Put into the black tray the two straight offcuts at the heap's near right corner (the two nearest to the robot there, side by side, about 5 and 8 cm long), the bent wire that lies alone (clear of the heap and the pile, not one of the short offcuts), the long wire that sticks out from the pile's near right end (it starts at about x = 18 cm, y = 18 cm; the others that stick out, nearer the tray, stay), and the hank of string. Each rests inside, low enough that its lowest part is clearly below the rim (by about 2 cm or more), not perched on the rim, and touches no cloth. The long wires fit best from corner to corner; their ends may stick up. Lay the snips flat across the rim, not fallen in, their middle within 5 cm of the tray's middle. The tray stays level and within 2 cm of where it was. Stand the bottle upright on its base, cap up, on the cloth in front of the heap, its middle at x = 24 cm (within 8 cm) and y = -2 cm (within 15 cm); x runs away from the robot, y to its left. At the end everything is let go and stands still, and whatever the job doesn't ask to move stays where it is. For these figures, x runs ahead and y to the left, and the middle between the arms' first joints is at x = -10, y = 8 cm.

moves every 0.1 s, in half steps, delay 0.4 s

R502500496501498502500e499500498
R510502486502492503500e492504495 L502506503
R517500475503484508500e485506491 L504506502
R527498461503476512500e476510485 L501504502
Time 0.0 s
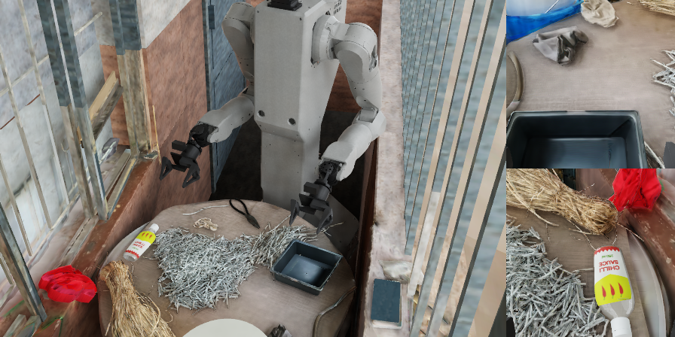C534 R427784646457535417411500546089e505775784 L536788591457539419412503547089e605774733

R533502452506470517500e466512481
R540506448509464521500e460514478 L501504502
R543512446512460523500e454516473
R546520449516456525500e450516470
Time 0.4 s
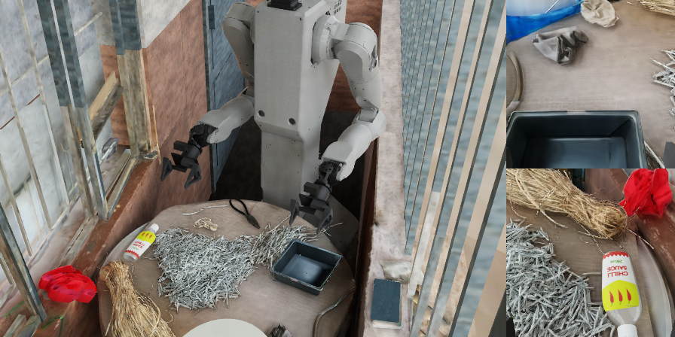C534 R430783643462534414408496539089e504776783 L536788591457539419412502547089e605774733

R549528454520454527500e445514467
R544538462526452529500e442514466
R539546472530452528500e440512463
R525552484534456530500e437510462
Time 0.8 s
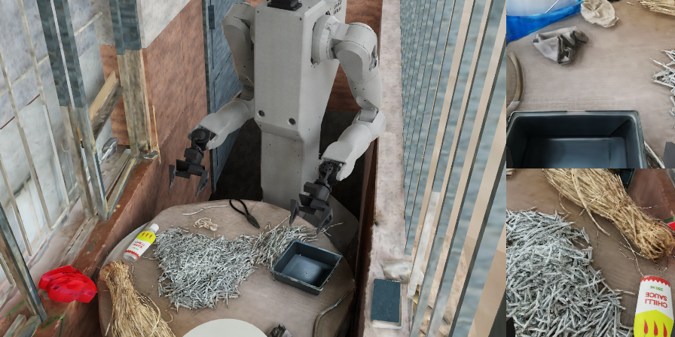C534 R440785633482537409403480511089e497779779 L536788591457539419412502547089e605774733

R514558496537458531500e438508464
R500562507541460531500e438506464
R485560517544466531500e438504464
R470552524544472531500e439500465
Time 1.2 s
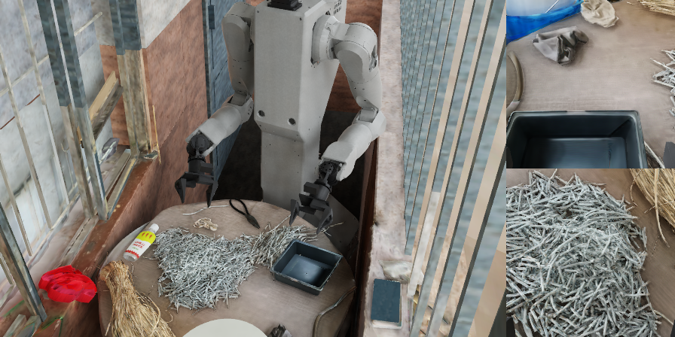C534 R450794626505553416411463472089e487781772 L536788591457539419412502547089e605774733

R460544531543476529500e442498466
R451538534542480528500e446498468
R446530535541486526500e450496470
R448520534537490524500e457496473
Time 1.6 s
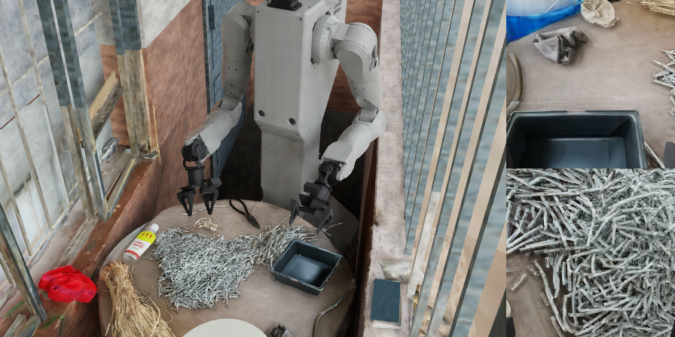C534 R451806629512578439432461437089e476782765 L536788591457539419412502547089e605774733

R452510529530494521500e464496478
R457506525524496515500e470496484
R467504519519498511500e475496487
R477502512512500507500e483496492
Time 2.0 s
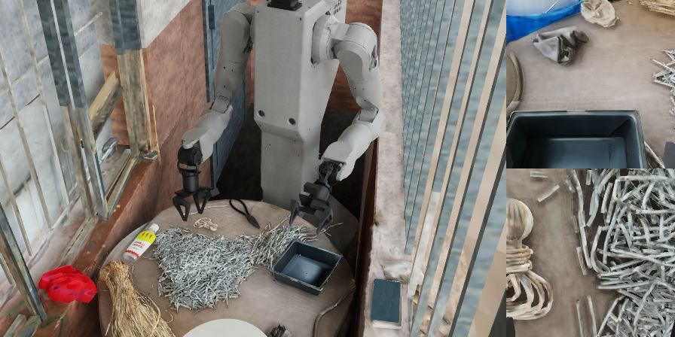C534 R443814637502594467449472419089e466782759 L536788591457539419412502547089e605774733

R491500504e492498498
R497502502
R497502502
R497504502
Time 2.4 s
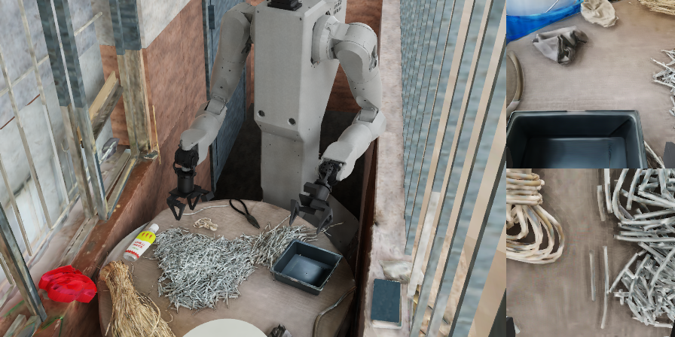C534 R436815642493598482453481414089e461781756 L536788591457539419412502547089e605774733

R497502502
hold
hold
hold
R503510493506498498495 L502474506495500503500
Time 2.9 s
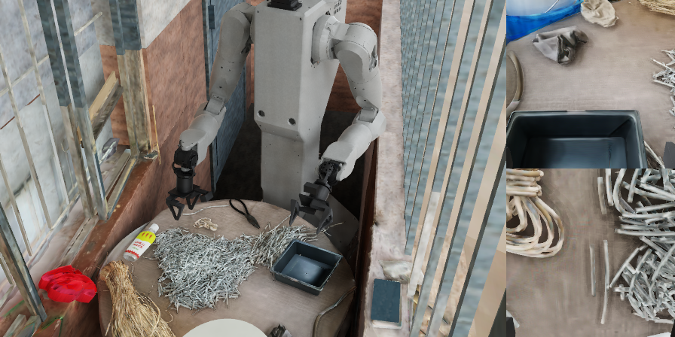C534 R436815642493598483454482413089e460781755 L536789591457539419412502547089e606774734

R507520486513498494495 L502448511492500505500
R506522480516498492492 L503412519485500510500
R506520477515498490492e468492454 L505392526480500510500
R506522477512498492492e466490462 L507380529479500511500e525480527
R502526482509498496492 L508376531478500514500e527480523
R491528487504502500492 L505374530478502514500
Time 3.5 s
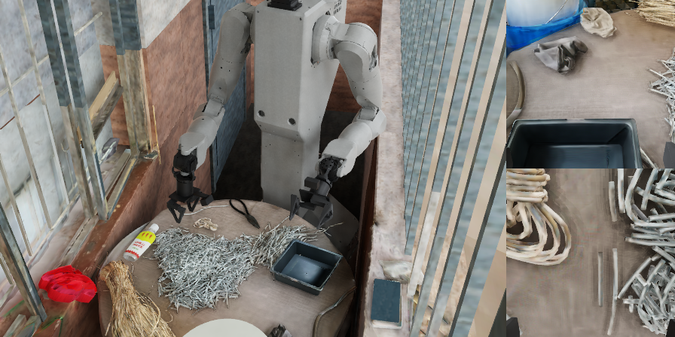C534 R436819642495599490454489412083e459781752 L535782592456535417412502548089e606773735

R501530490502500499492 L506374532477502512500
R508526495499500498492e484494501 L503374531477500512500
R509522496499500498492e476492504 L505374530478500514500
R497518502501500502492 L507374529477500512500
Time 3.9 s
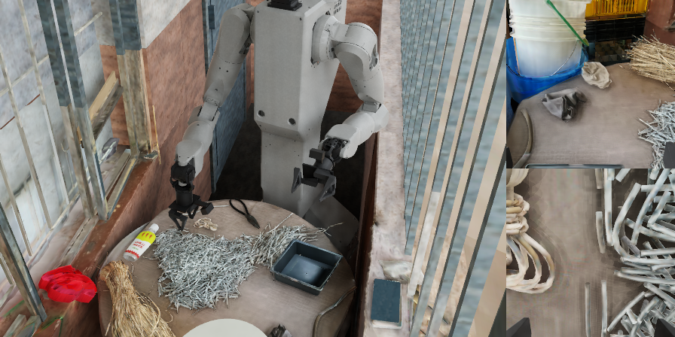C534 R437823638500600498455498411069e454780745 L536757598454517413412501547089e609770740

R486518500499502503492 L505372530477500512500
R496514500500502500492 L505378530478500514500
R501506502500500500492e478492502 L504384528480500513500e503510479
R501506502500500500492e470490505 L504406521483500511500e504512473
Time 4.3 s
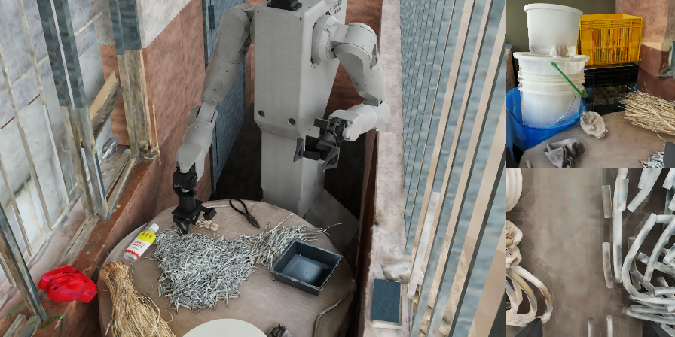C534 R440828637501600499456500410056e453779744 L537732603452499412412501548089e610768743

R497506507502500499492 L499424517485502507500
R495504503500500500492 L498462508492502503500
R496504500501500502492 L499486503
R496504500499502503492
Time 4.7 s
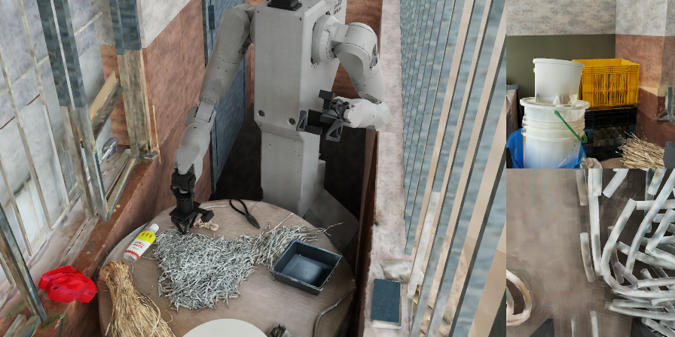C534 R439829636500600498456498410042e450778744 L539709609454483413412500547089e610769742

R494504499498502501492
R495504496497500502492
R494504494497500502492
R493504493496500505492
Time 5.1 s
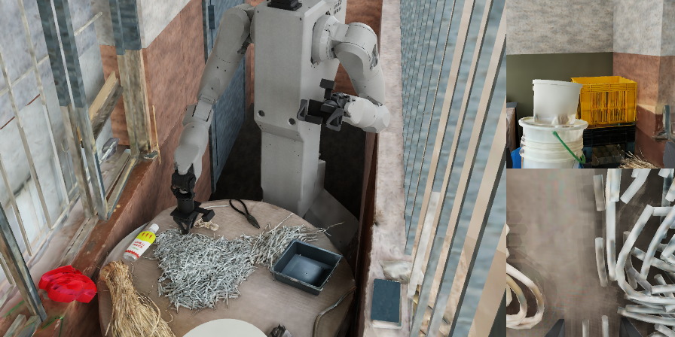C534 R439829637502600500456501410029e448778744 L539702611454477414412500548089e610770739

R492504491496500505492
R492504491495500503493
R491504489495500503495
R492504488495500503495
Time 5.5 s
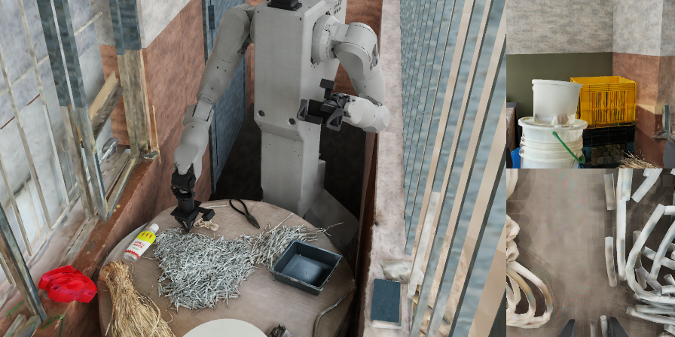C534 R440829638502600501455502411018e448778745 L539702611454477414412500548089e610770739

R491502487493500504495
R491502487493500504495
R492502488493500504495
R495502492495500503495
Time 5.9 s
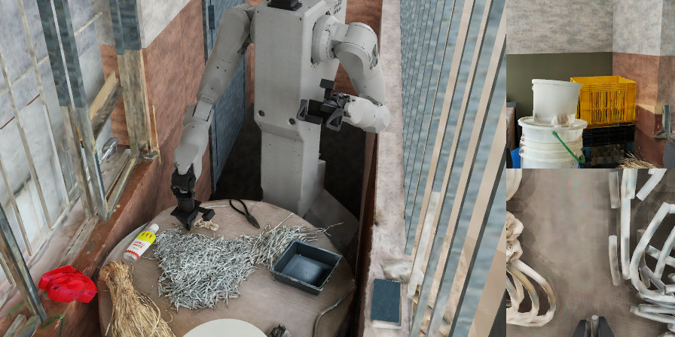C534 R440829639503600502455503411007e448778745 L539702611453477414412500548089e610770739

R496502493497500502506
R496502493
R495502492
R500476488486496504500
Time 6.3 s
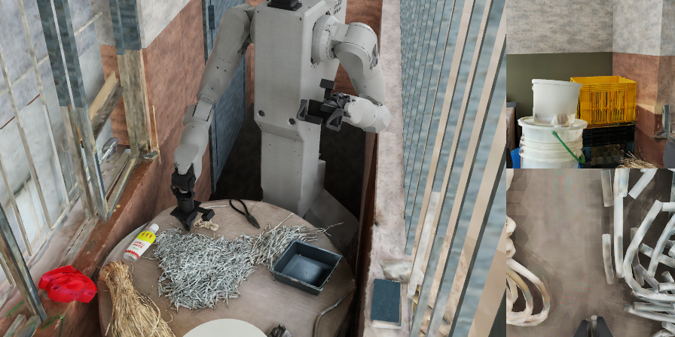C534 R439829638502600501455501411005e448778745 L539702611453477414412500548089e610770739

R504452488477494508500
R528418492467488507500
R542402484456484509500e485490565
R575422475472478504500e487494525
R596450471494476502500
R619472449500476500500
R631472430494476499500
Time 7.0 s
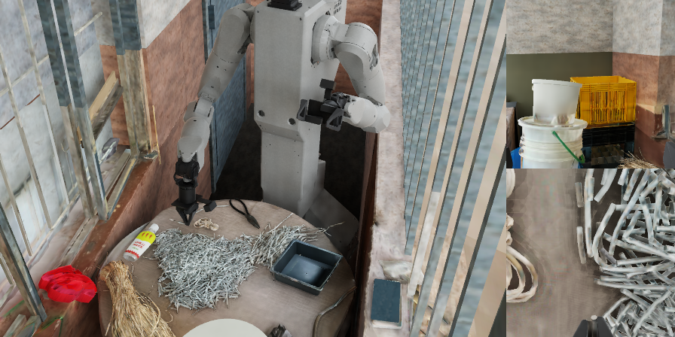C534 R440818634495598480460480410005e449778750 L539702611453477414412500548089e610770739

R637476428496474498500
R638482434499474498500e527504413
R636482434499474498500e528500411
R629478431498476501500
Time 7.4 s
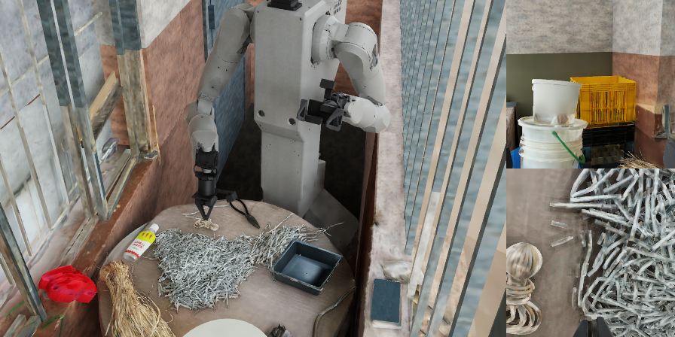C534 R459810628496596472476472407005e450778748 L539702611453477414412500548089e610770739

R629478431498476501500
R637480433499474498500
R642482436499474498500
R638482437500474500500
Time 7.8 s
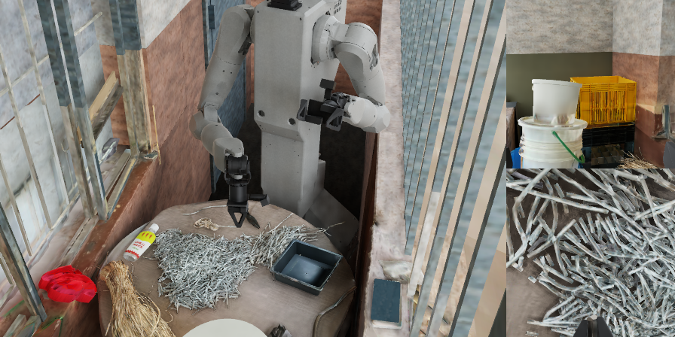C534 R487808616501596472494472404005e457779732 L539702611453477414412500548089e610770739

R635480436500474500500e552476404
R631478437499476498500e550468404
R603478445497482499500
R582482457497486499500
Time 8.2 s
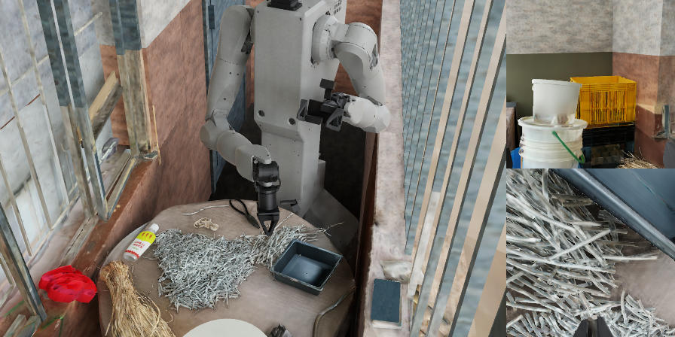C534 R513807603504596472511472405005e468778715 L539702611453477414412500548089e610770739

R546490480499492498500
R518496495e495490482
R502500503e485494491
R498502504
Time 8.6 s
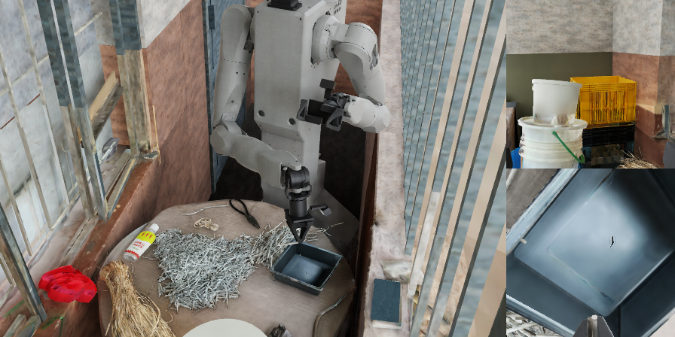C534 R536804593508596473525472408005e478774700 L539702611453477414412500548089e610770739

hold
hold
hold
hold
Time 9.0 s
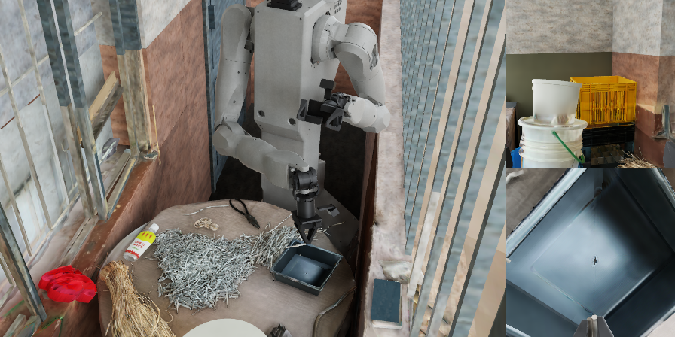C534 R540804591508596473528471408005e480772696 L539702611453477414412500548089e610770739

hold
hold
hold
R504518495506498501500
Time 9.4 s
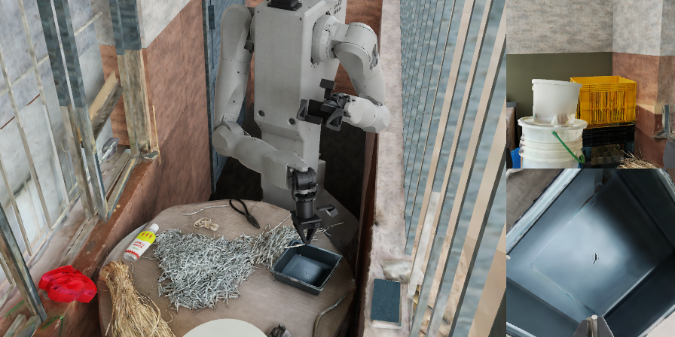C534 R539804591508596473527471408005e480772696 L539702611453477414412500548089e610770739

R510538489509498503500
R515560483512500504500
R527570483514500503500e523478459
R525566486511498502500e513480465
R507554486505500504500
R500540488
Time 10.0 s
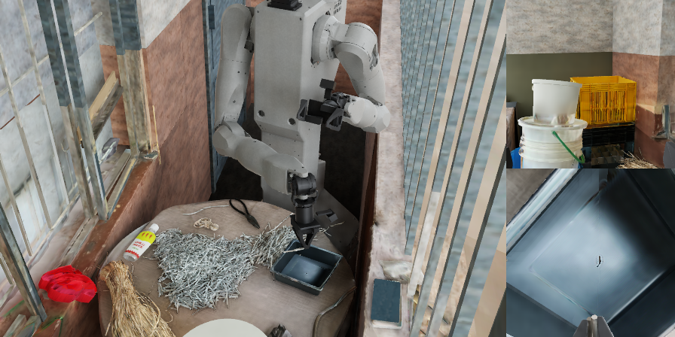C534 R539809589507597477527476407005e481771694 L539702611453477414412500548089e610770739

R504538500
R507522503502498499517e497496495
R507508503502498499517e494496494
R502502503500498500511
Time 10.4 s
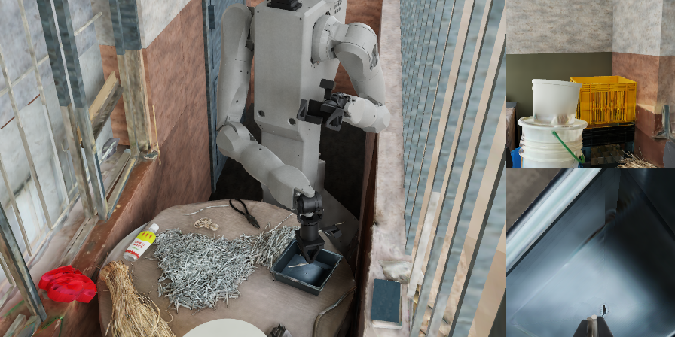C534 R543822587506598482528482406005e484768689 L539702611453477414412500548089e610770739

R494498494
R496500498
hold
hold
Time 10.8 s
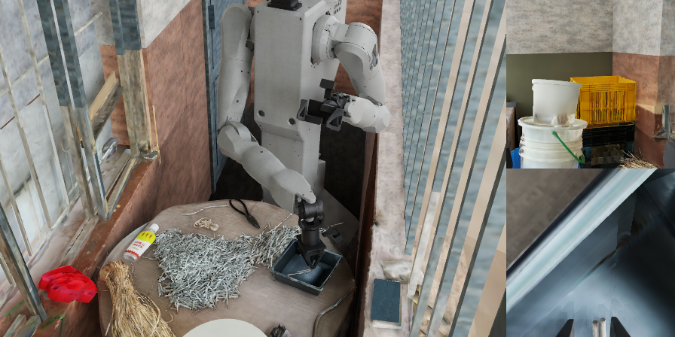C534 R544826588506598484529482406021e484768689 L539702611453477414412500548089e610770739

R498472501497500499500
R497446502494500499500
R491410508488500496500
R480390510482500495500
R457406533486500497507e415504524
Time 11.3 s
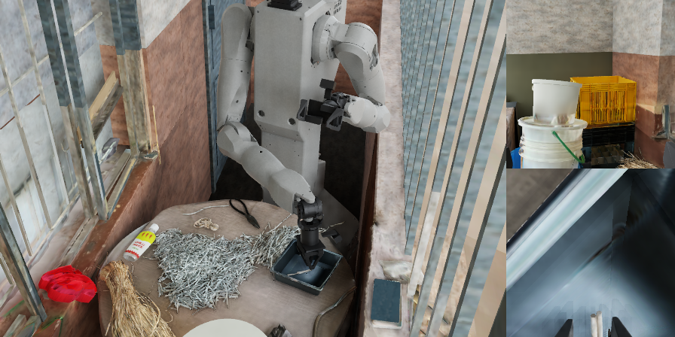C534 R543825587506598482529481406021e483768689 L539702611453477414412500548089e610770739

R436432551492502498507e403504534
R431464552496502500507
R440482544
R472500530
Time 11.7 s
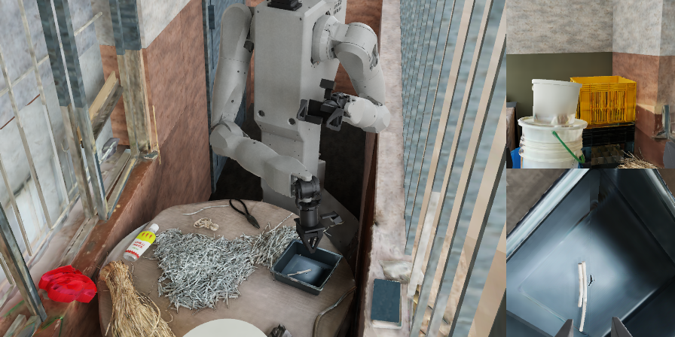C534 R542807589509596473528472408023e476769692 L539702611453477414412500548089e610770739

R496504517
R508500505
R507500503
R507500503
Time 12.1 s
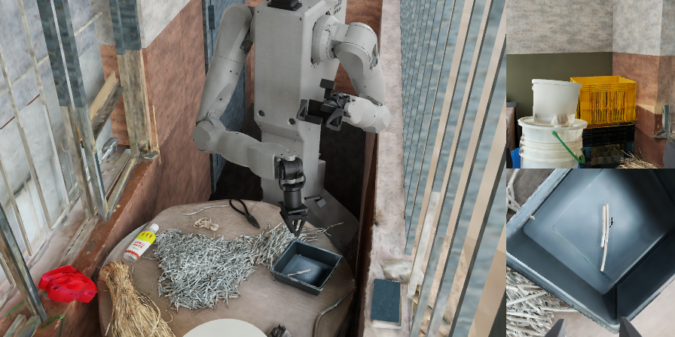C534 R530798597509595469527468409031e461769697 L539702611453477414412500548089e610770739

R504502502
R504502502
hold
hold
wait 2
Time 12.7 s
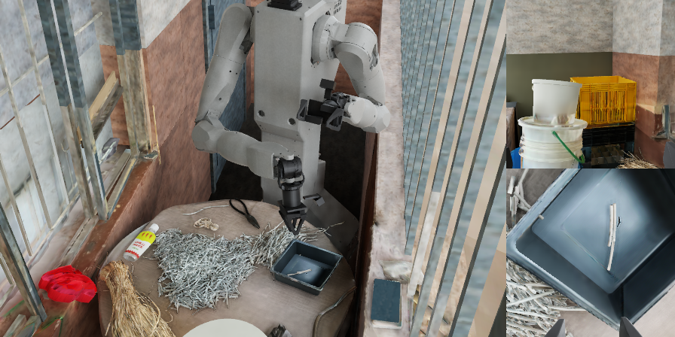C534 R529799598509595470527468409031e461770698 L539702611453477414412500548089e610770739

R498500501e498502504
R495500503499500498500e498504508
R491502508e498508516
R484504513501500497500e498510523
R476508515502500496500e495512529
R470512520502500496500e495514537
R466514524504500495500e494516542
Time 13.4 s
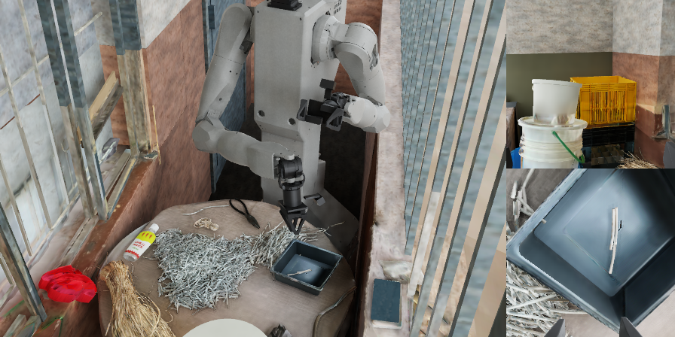C534 R530799599510595470527468409031e461770699 L539702611453477414412500548089e610770739

R461516532504502495500e495518548
R455516534504502495500e494520554
R451518539e496520560
R449520543503502498500e495518563
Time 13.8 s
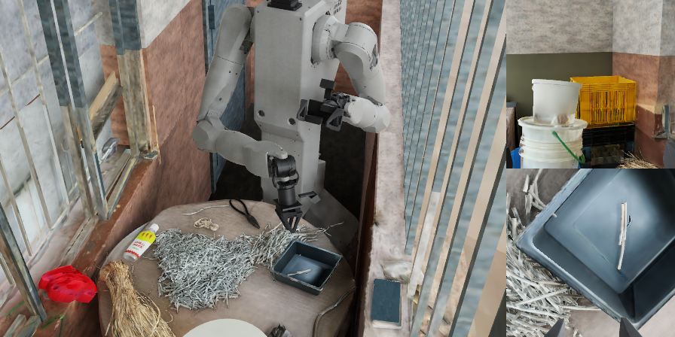C534 R526799601513595471526468409031e461773705 L539702611453477414412500548089e610770739

R445522548505502497500e496518567
R440524551505502497500e496516572
R435524554e496514574
R435524561506502501500e495512577
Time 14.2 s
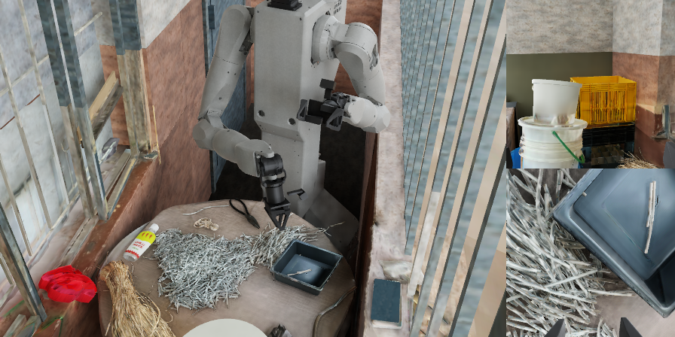C534 R518801607516595472524469408031e460777715 L539702611453477414412500548089e610770739

R433524565506502501500e498510578
R431522563504502502500e496508579
R429522567e496504581
R428520573505500504500e496502581
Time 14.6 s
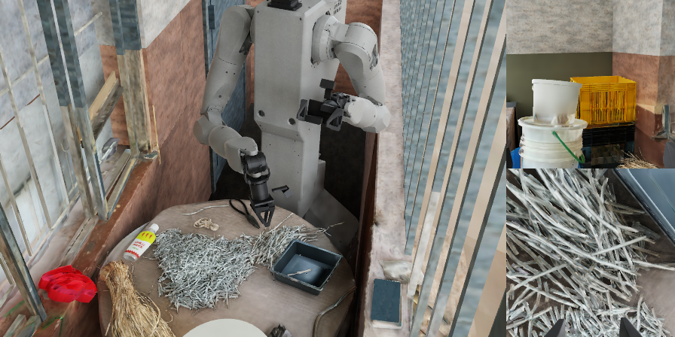C534 R506804616518595474521470407031e460780728 L539702611453477414412500548089e610770739

R429518574506500506500e496498579
R432516575505500508500e495496577
R434514574505500508500e495492577
R435512576505500508500e496490574
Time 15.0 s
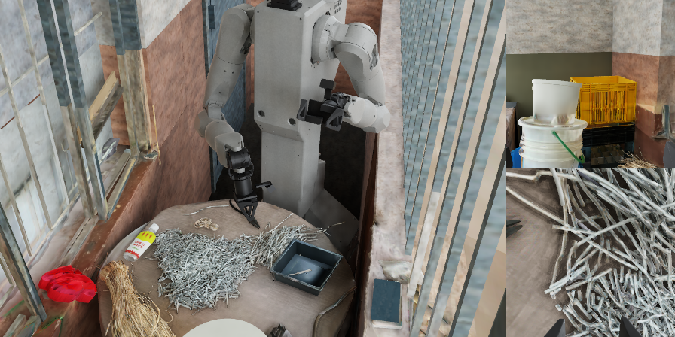C534 R492807628516596475520472406031e460781743 L539702611453477414412500548089e610770739

R437510572505500508500e493488571
R441506571505498508500e494486568
R445504566505498508500e495486563
R448502563505498508500e495484558
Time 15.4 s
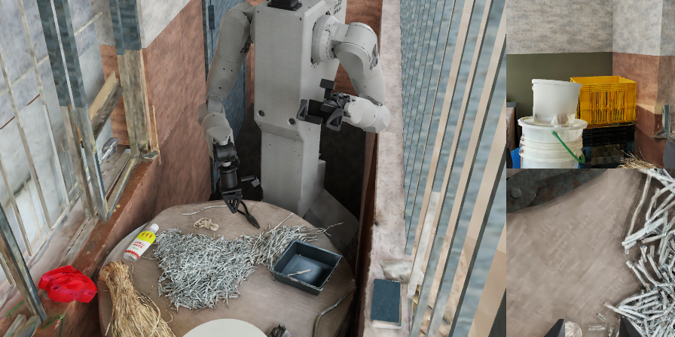C534 R478810641512597478521476405031e459780758 L539702611453477414412500548089e610770739

R454500558505496508500e494484554
R460498552503496508500e494484547
R466496546503498508500e494486542
R470498538504498507500e496488534
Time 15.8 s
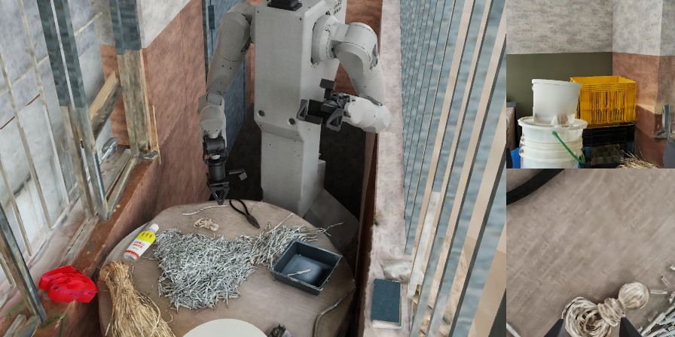C534 R466810654506598481522480404031e459778770 L539702611453477414412500548089e610770739

R476496530503498505500e495490525
R481496522e496492519
R488498515500498504500e497494514
R494500506e497496507
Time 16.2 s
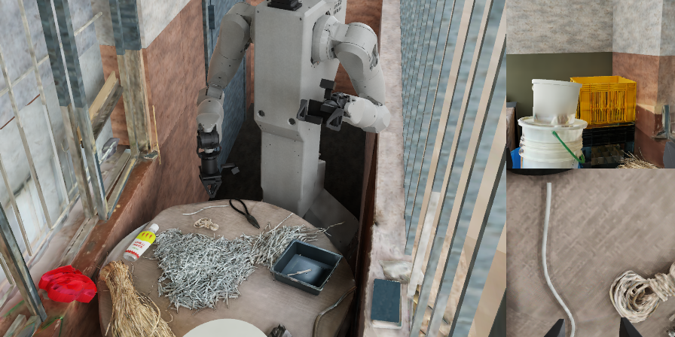C534 R458810664502599484524484404031e458775778 L539702611453477414412500548089e610770739

R496498500
R497498499
R497498499
R497498499
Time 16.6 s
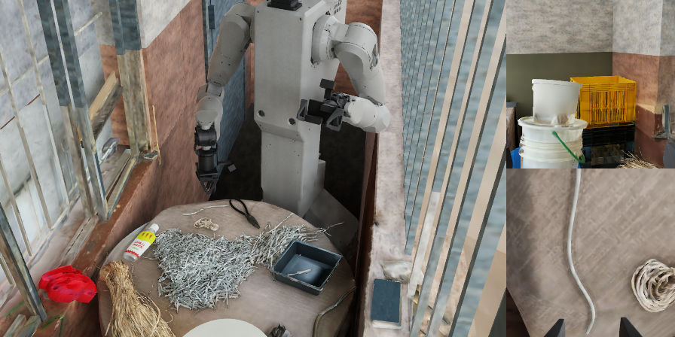C534 R455810667500599485525486404031e458774782 L539702611453477414412500548089e610770739

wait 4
R502524503509496499500
R503550508516492499500
R501574509521490499500e465496480
R499580506519490497500e460496476
R489562502510496501500
R487542499
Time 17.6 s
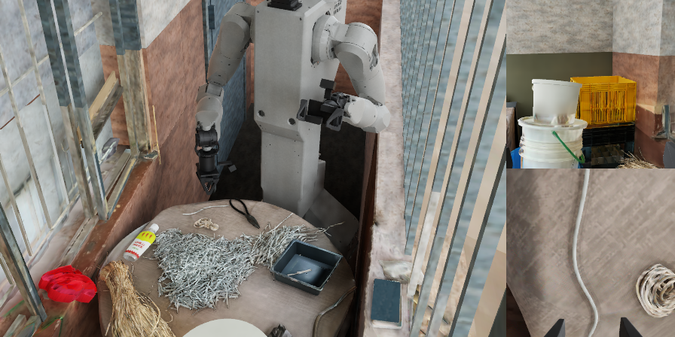C534 R456812668499599488528489405031e457774781 L539702611453477414412500548089e610770739

R499528498500500500492e480494499
R503526501502500499492e475492497
R495518503503502501493
R491508497
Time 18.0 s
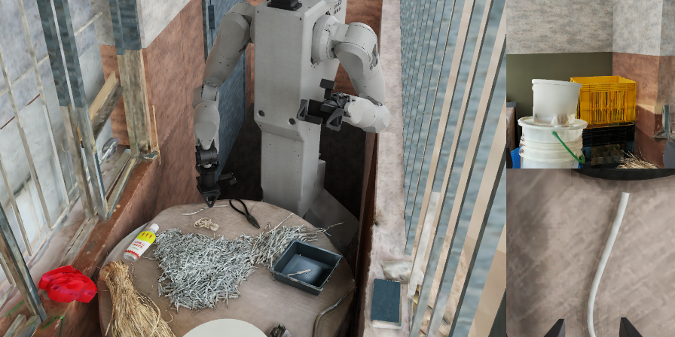C534 R456826670500600499533499405031e452774778 L539702611453477414412500548089e610770739

R493508497
R493508497
R492508495
R493508497
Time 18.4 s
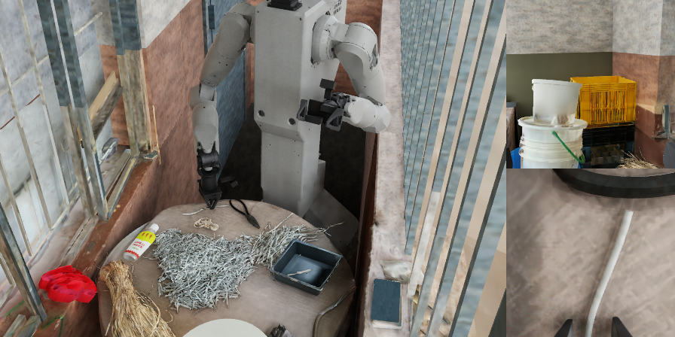C534 R457829670501600500533499406021e450773778 L539702611453477414412500548089e610770739

R493508497498502501479
R493508497498502501479
R497506488494502499493
R500500500500500500504
R500500500500500500500
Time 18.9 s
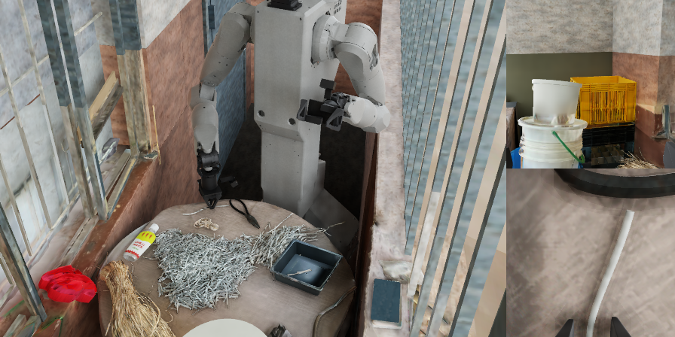C534 R457829671501600501533501406014e450773778 L539702611453477414412500548089e610770739

R500500496
R501500494
hold
hold
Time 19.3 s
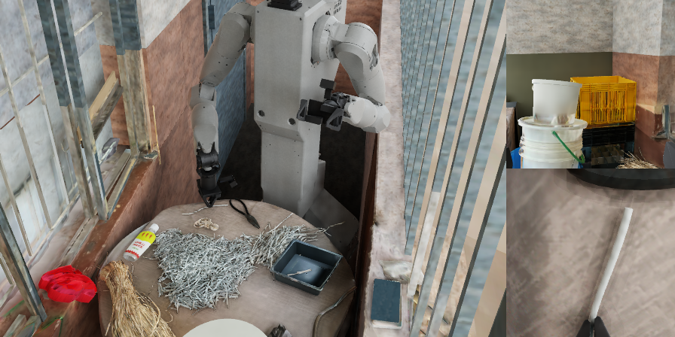C534 R456829671500600501533501406002e450773778 L539702611453477414412500548089e610770739

R504476495488500500496
R507450488478500502500
R521424481463500502500
R533414474453500502498e495474555
R560434456470500498498e513504501
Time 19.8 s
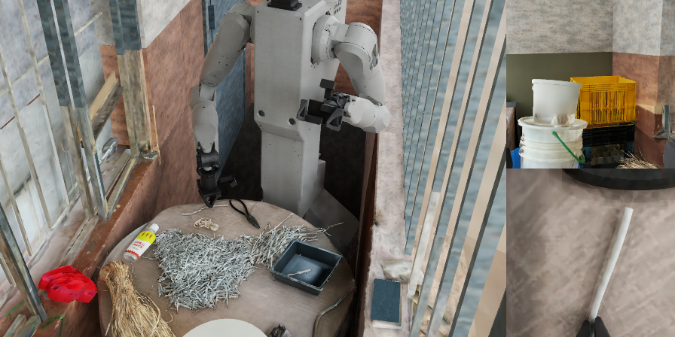C534 R457828670501600499533498406002e450772779 L539702611453477414412500548089e610770739

R573458441493500497498
R592474403497500495498
R597474378491502494498
R599482381493502493498
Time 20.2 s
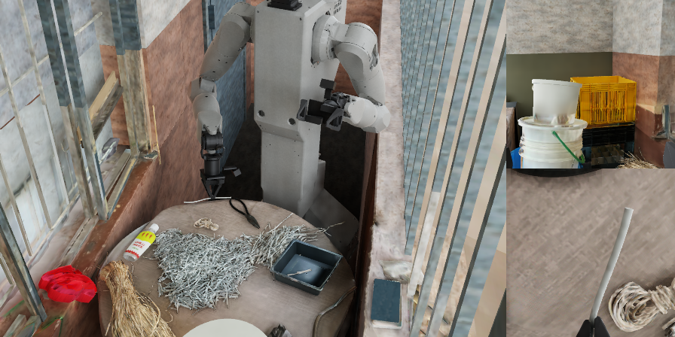C534 R461813664499596473534475409002e450770784 L539702611453477414412500548089e610770739

R605488387496500493498
R610486386496500493498
R609484384496500493498
R608484383496500493498e564510375
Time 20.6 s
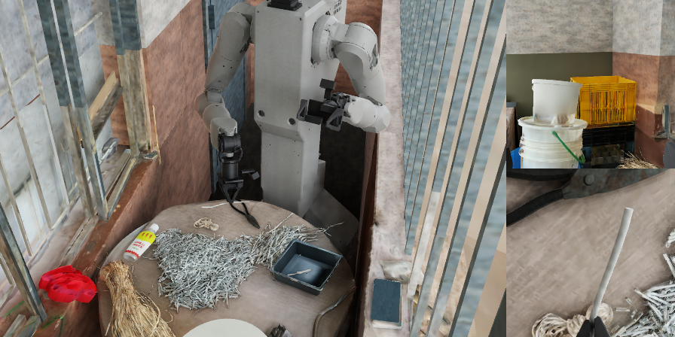C534 R479809648501596471534472410002e460778769 L539702611453477414412500548089e610770739

R609484384497500495498e564502378
R604482385497500495498
R606482388496500493498
R606484391496500493498
